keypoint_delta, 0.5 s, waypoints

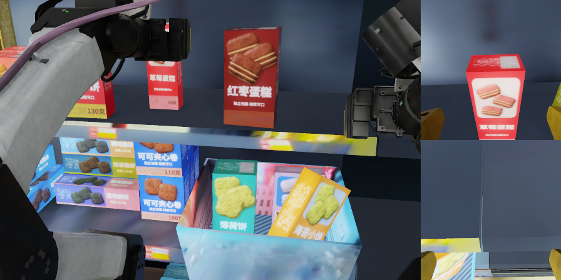R 266 200 536, 15 54 83, 98 -1 -17, 94. L -99 90 678, 16 14 98, 99 1 -17, 86. Camera 479, 0 38 93, 100 1 0

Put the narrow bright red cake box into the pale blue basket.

R500500500496500501504500499 L501504505499499499508501501
